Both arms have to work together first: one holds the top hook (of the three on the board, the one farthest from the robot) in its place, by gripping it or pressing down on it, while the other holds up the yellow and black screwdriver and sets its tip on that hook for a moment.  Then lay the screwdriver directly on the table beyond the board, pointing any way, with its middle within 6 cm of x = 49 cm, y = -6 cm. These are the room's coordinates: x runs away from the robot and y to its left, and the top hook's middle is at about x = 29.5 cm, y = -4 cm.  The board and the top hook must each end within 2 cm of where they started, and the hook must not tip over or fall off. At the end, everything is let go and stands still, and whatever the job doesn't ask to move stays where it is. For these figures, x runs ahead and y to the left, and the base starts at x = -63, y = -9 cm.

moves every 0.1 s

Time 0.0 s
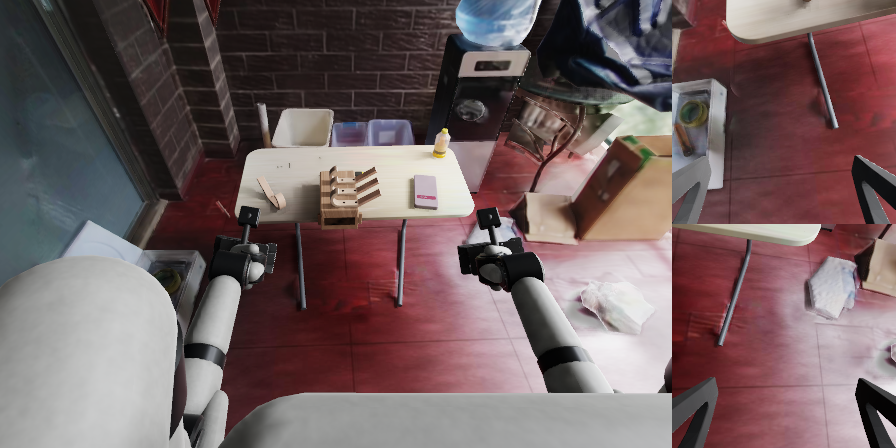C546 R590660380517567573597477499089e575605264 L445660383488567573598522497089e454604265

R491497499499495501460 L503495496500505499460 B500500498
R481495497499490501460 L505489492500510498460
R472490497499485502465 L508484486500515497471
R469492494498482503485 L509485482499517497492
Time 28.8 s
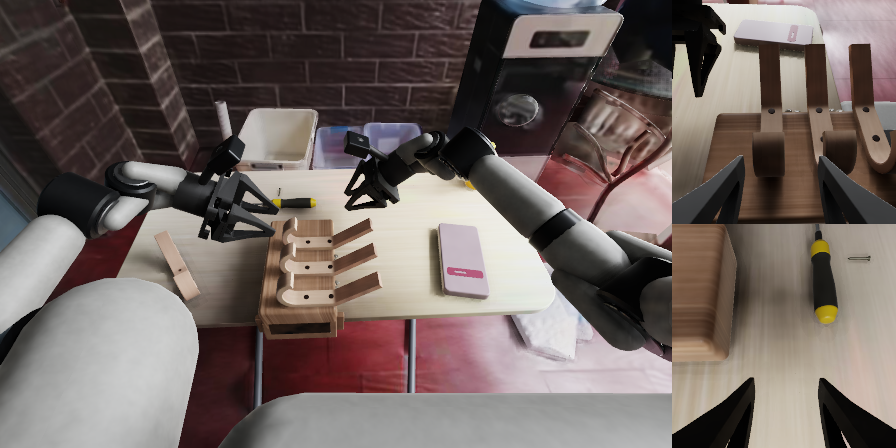C546 R503613376426567502500498600040e581577294 L477594342588547501501499400046e415576252

R465500521507501501500 L505509507e498496504
R466502517506501501500 L504509505500498499500e498496503
R468504514504500501500 L503510504
R469504511 L504509503
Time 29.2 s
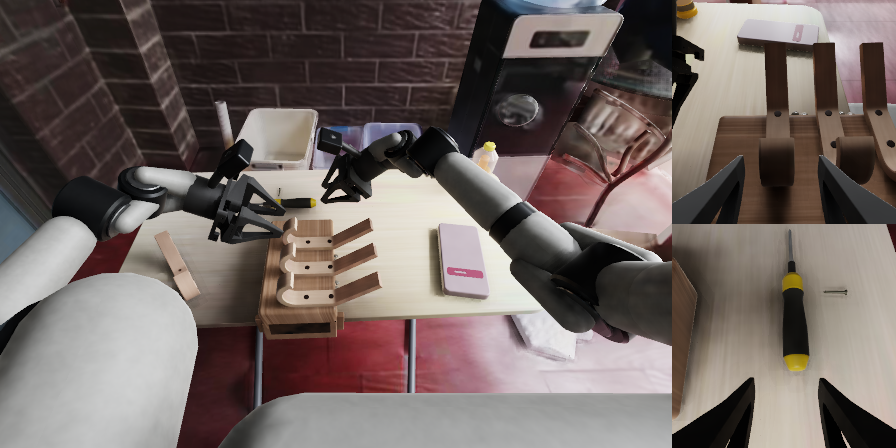C546 R492614382425566506501492600040e570576299 L479597344589546502502499400046e414576254

R471505509 L504509503
R472506507 L503509503
R475508505 L504509503
R478509503 L504509503
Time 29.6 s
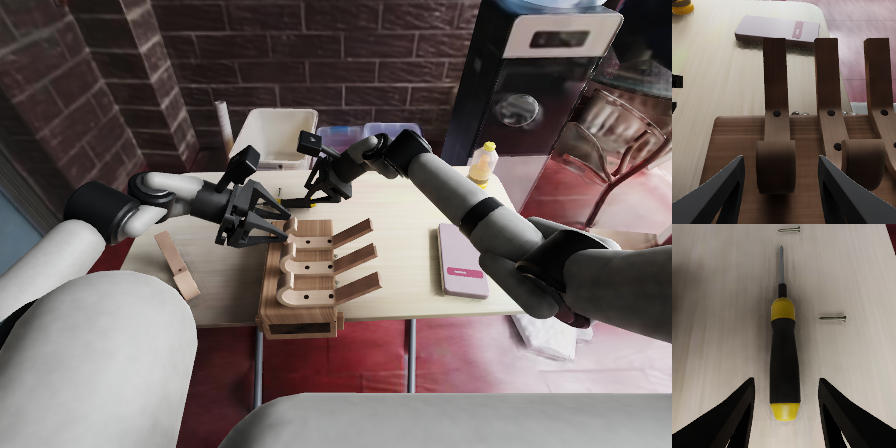C546 R482617385425566506501492600040e562575301 L481599344588547501502499400046e415576254

R486506502 L502506503
R489506502 L501505503
R490508503 L501506502
R491508502 L502506502
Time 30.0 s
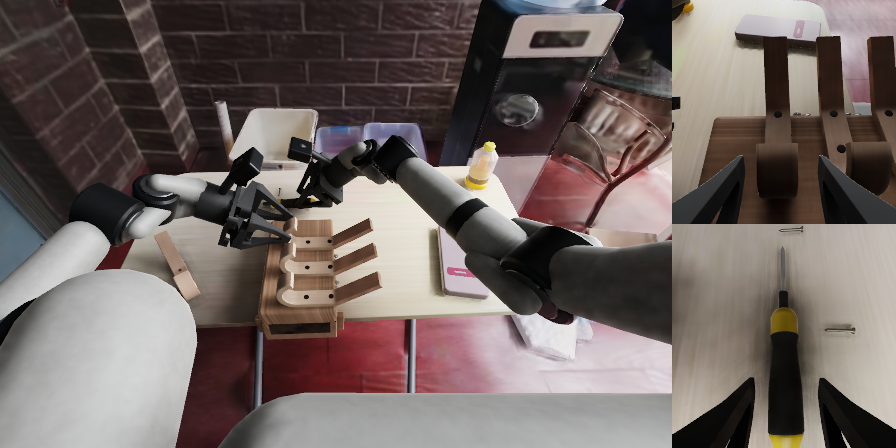C546 R479620385426567505500492600040e558574302 L482600344588547502502499400046e415576254

R493506502 L502506502
R495506502 L502506502
R495508501 L501506502
R496505502 L501505502
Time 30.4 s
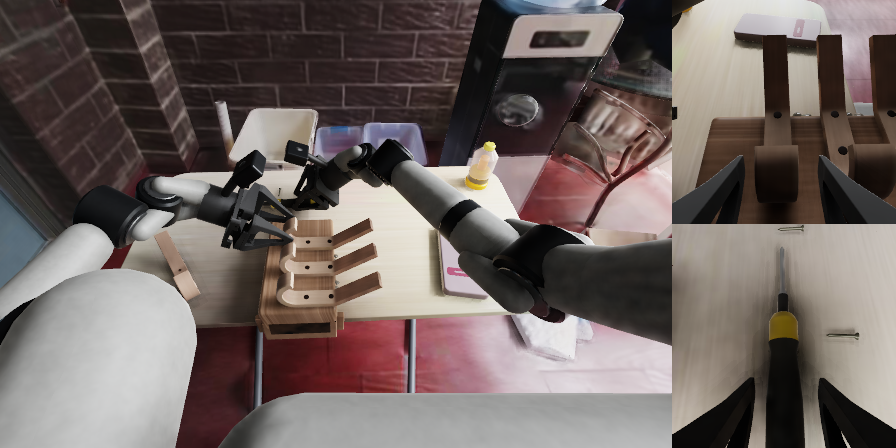C546 R477622385426566506500492600040e556574302 L482601344588547502502499400046e415577255

R497505502 L501505502
R497507502 L501506502
R497506501 L501506502
R497504501 L500505502
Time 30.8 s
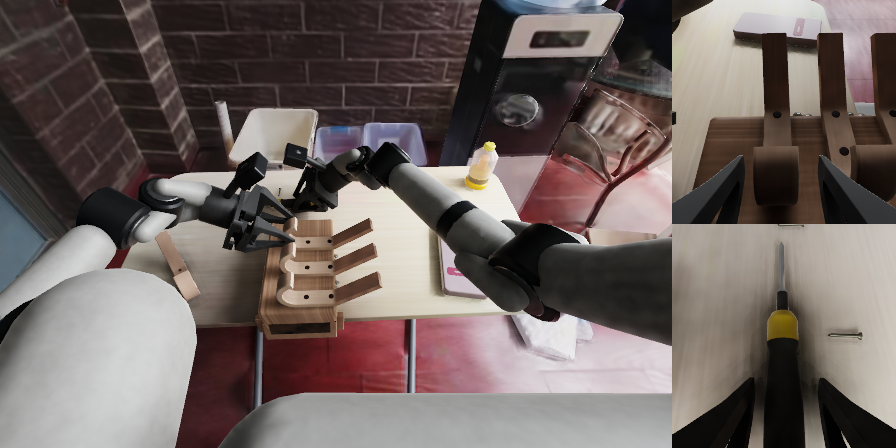C546 R476624385426567506500491600040e555574303 L483602344588547501502499400046e416577255

R498502501 L500504502
R498502501 L500503502
R499502501 L500503502
R499502501 L500504502
R499502501 L500503502
R499502501 L500504502
R499502501 L500503502
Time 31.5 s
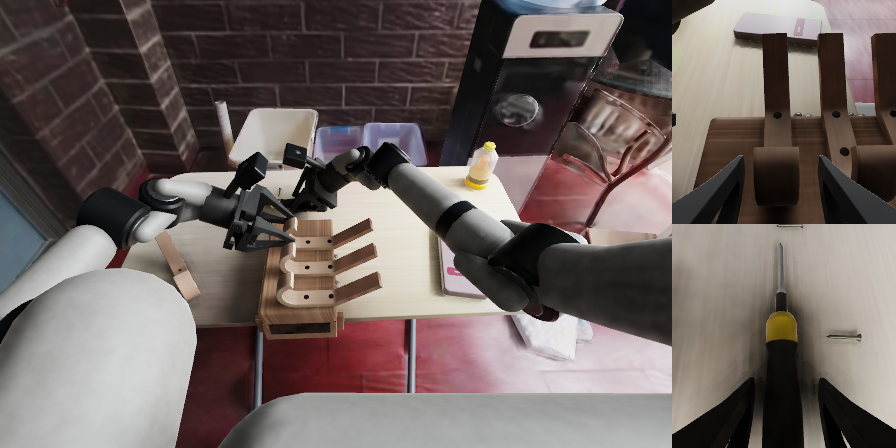C546 R476624386425566506500491600040e554574303 L483602344588547502502499400046e416577255

R499502500 L500504502
L500504502
L499504502
L499503502
L499503502
L500503502
L500503502
L499503502
L500503502
L500503502
L499503502
L499504502
L500504502
L500504502
L500503501
L499503502
L499503502
R500501500500500500468 L500503501500499499469
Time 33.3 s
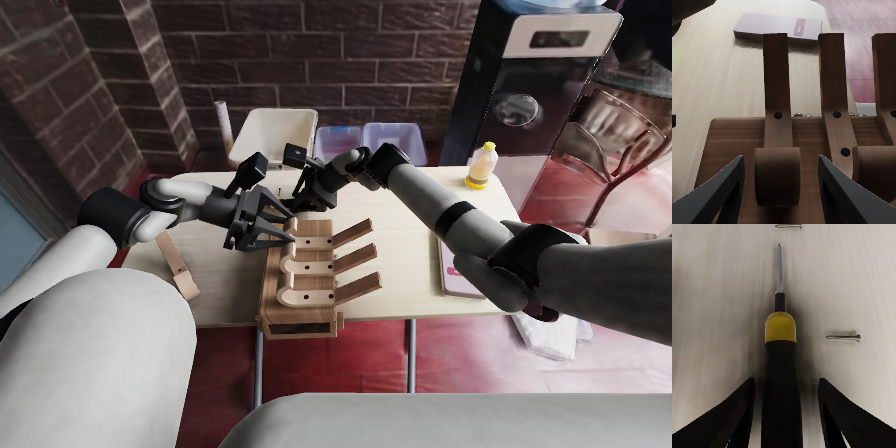C546 R476624386425566507501490600035e554574303 L483602344588547502502499400040e416577255

R501502500500500499468 L500503502500499499469
R501501501500500499480 L500503502500499500481
R501501501500500500488 L499503502500499500491
R501501501500500500488 L499503501500499500491
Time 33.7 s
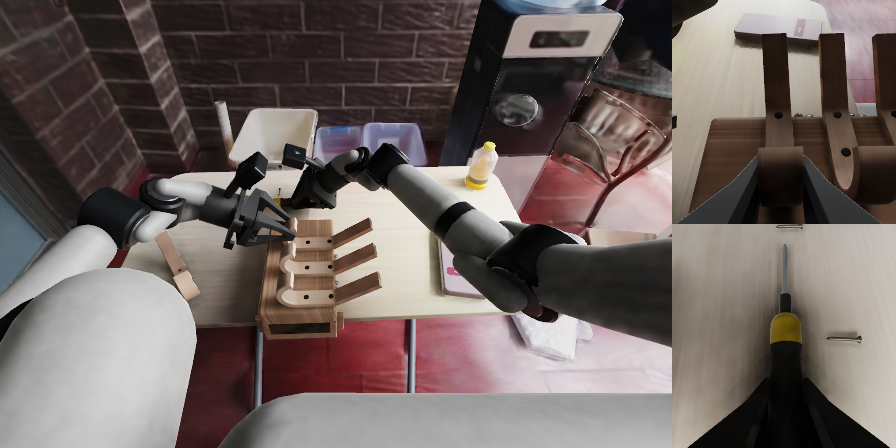C546 R476624386425566507500490600021e555574302 L483602344589546502502499400024e416577255

R501501501500500499488 L500503501500499500491
R509489500 L500503501
R517476501 L499504502
R525470499500498497490 L499504502
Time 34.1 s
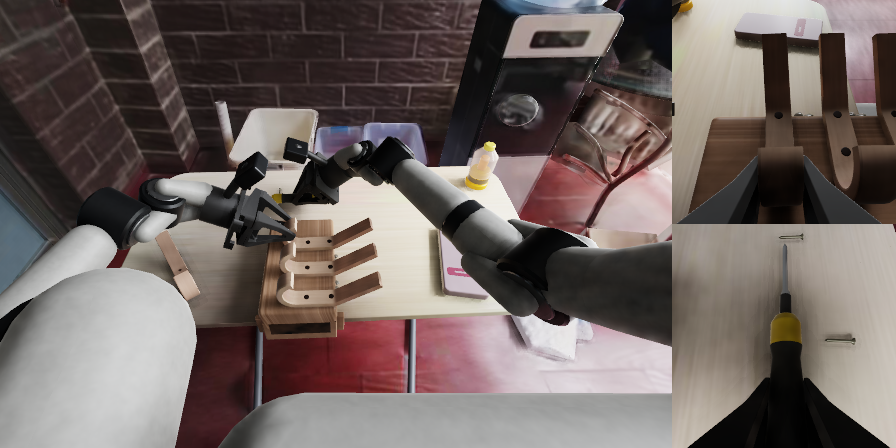C546 R478619385426567507500490600021e558574302 L483602344589546502502499400024e416577255

R530472499500496492490 L500503501
R528474497500494491490 L500503501
R527473496501493491490 L499504502
R528473494501493489490 L499504502
